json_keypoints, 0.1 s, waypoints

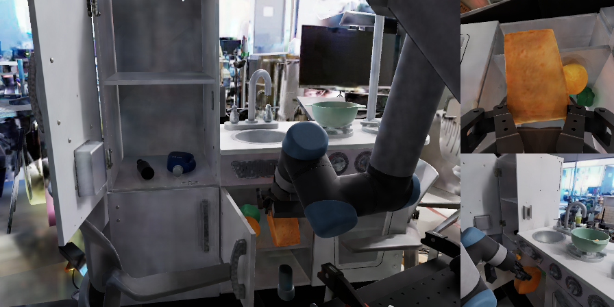R 650 11 123, 61 -28 -74, 42 91 1, 49. Camera -50 518 494, 85 -45 -26, -47 -88 0
{"arm": {"points": [576.9, 44.6, 211.9, 635.2, -20.2, 122.4, 664.4, 42.5, 122.8]}}

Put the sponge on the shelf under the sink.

{"arm": {"points": [635.8, 18.1, 140.8, 724.4, -42.7, 85.4, 738.6, -17.0, 87.7]}}
